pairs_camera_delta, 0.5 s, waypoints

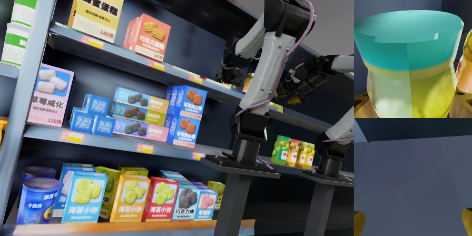R 511 -91 1029, -51 48 72, 86 23 46, 94. L 239 -163 980, 23 23 94, 93 23 -29, 62. Camera 91, 23 -97 1

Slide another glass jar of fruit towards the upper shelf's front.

R: position x=+0 y=+0 z=+0 | L: position x=+53 y=-9 z=-56 rotation rx=+6.8 ry=-13.0 rz=-2.6 grip=-16
